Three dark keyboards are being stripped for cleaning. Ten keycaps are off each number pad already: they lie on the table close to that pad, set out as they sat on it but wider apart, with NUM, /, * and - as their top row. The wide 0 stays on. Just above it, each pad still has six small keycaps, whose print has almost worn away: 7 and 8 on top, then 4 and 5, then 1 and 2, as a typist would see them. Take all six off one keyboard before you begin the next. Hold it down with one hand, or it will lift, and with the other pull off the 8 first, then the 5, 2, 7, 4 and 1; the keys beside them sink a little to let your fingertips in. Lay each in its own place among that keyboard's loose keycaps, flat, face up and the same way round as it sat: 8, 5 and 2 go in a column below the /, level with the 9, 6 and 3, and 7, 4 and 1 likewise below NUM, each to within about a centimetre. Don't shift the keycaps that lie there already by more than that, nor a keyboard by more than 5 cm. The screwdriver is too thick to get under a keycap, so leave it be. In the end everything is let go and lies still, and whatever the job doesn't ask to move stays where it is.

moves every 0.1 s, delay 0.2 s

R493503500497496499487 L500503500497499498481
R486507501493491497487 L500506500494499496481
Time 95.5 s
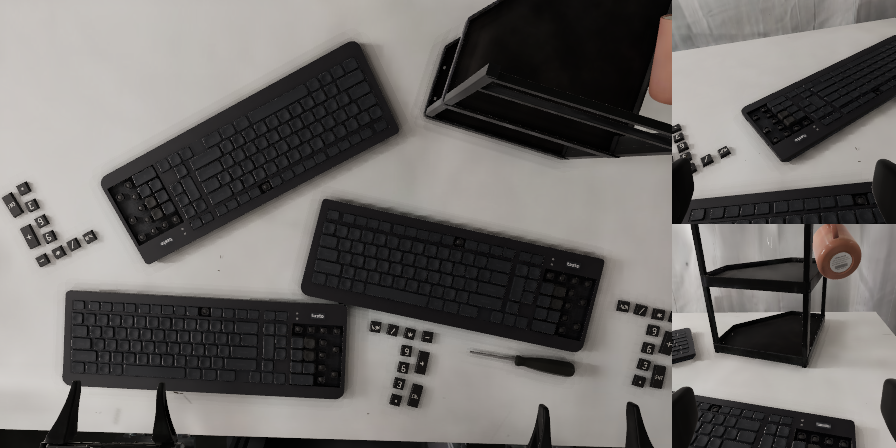C596 R577669177496516599600498504100 L433678178501534594599515493100

R473513502488484494482 L501511501488497492473
R465516502484479491487 L501513501485495489481
R456520502482474487482 L501514502482493487473
R450523502480471484487 L502515502480492485481
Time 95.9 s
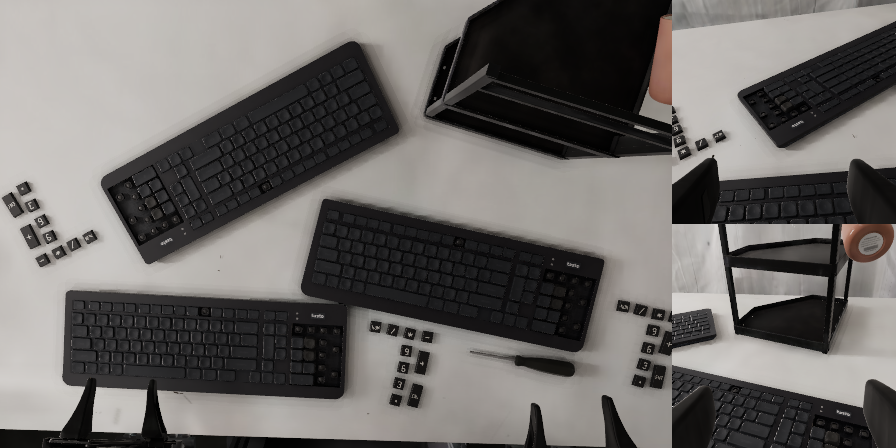C596 R573671178488523597599499513081 L433681178501540592599512494072

R446524502480470482481 L502516502479490484473
R445522503482471482487 L502517502479489484481
R444521504484472481482 L502517502478488485474
R444522505485472480487 L502517502478487486482
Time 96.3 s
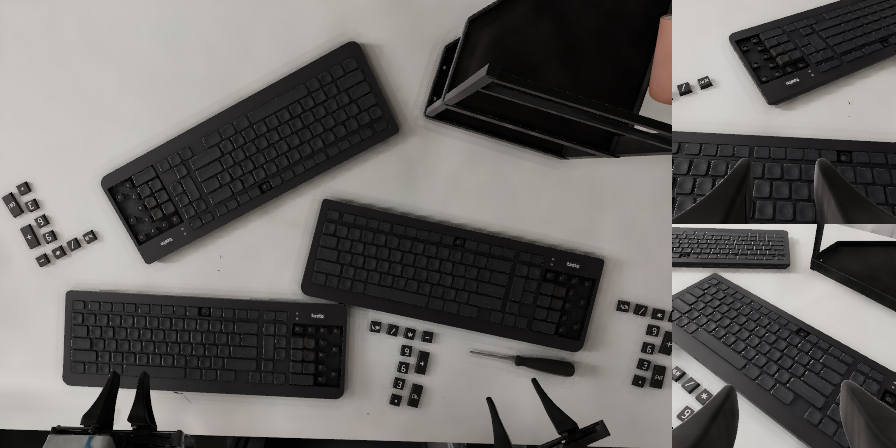C596 R555681178463553576587491549054 L433688178501562578600497501032

R442524505486472478487 L502517502478486488482
R441526504485472477493 L502518502478486490489
R440530501483474476500 L501518502478485491500
R440532500483474474500 L501518502478485491500
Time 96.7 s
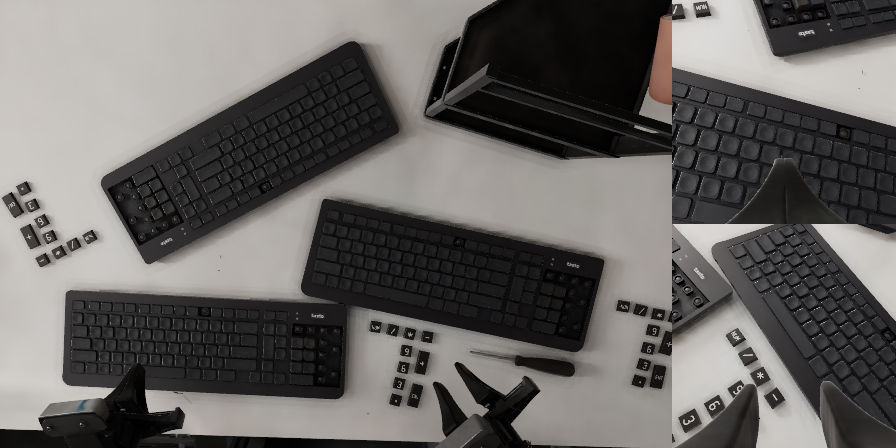C596 R536689180458576550564486576033 L434694178501580559597485519000

R441532500483475475500 L501518502478485492500
R444531500483476475500 L501518502477484493500
R449529499484478477500 L502518501477483494500
R453526497485480478500 L502518501477482495500
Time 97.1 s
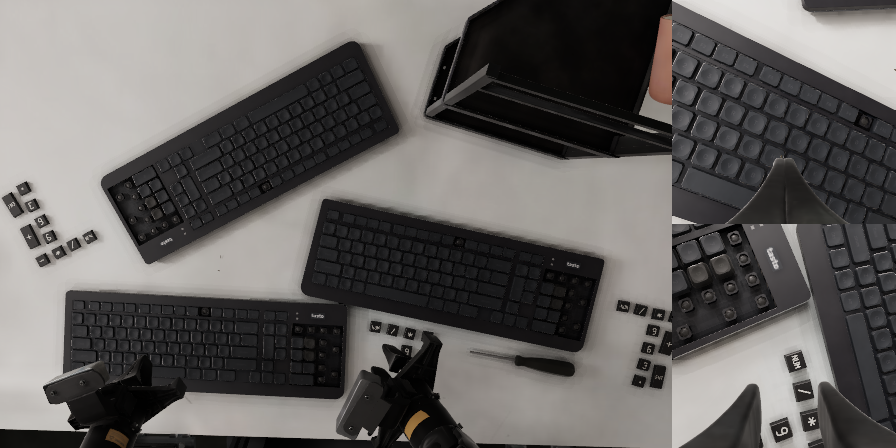C596 R515700181471593522536489593032 L434700178500593537592485537000

R461523497487483481500 L502517500479483497500
R467520497488486483500 L502517500480484498500
R477515497490489487500 L502513500484487499500
R483510496492491490500 L501510500487490500500
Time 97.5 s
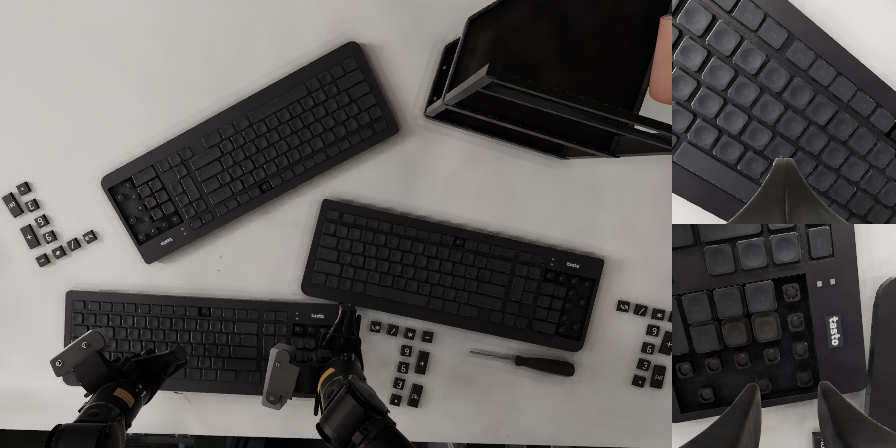C596 R498709183491600502514500599032 L434707178500599512582493557000

R493505496495494494500 L501505499492494500500
R498502496497497497500 L501502499496497500500
R501501496
R501501497
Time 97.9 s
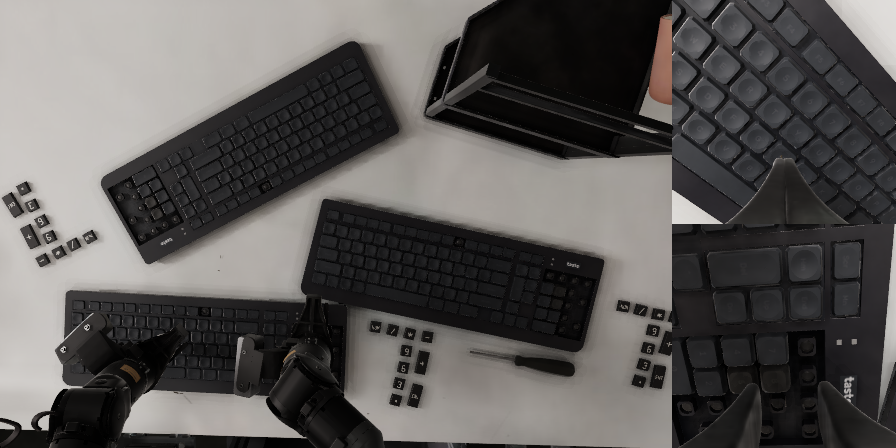C596 R492712183500600494507506600032 L434710179500600500575500566000

R501501497
R501500497
R501500498
hold
hold
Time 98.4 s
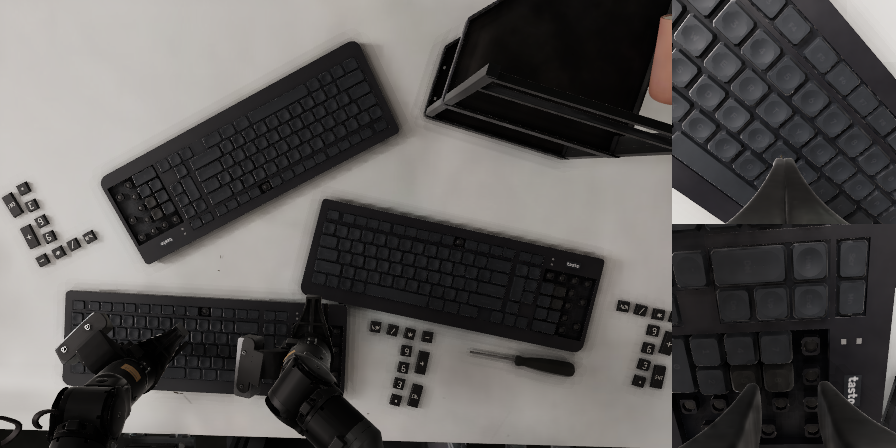C596 R492713182501600493506507600032 L434710179500600499575501566000

hold
hold
R498501497500499500500 L501504499500501500500
R498501495 L502508498
R498505496 L501511498
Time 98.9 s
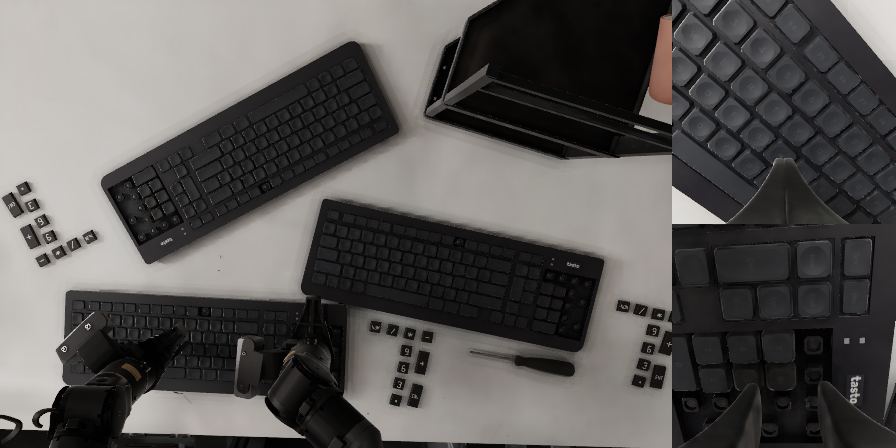C596 R492713182501600493505507600032 L434710179500600498575501566000

R499509498 L500513498
R500513499 L500513493498500500500
R502516499 L500513488496500500500
R501512500 L499514480493500500500
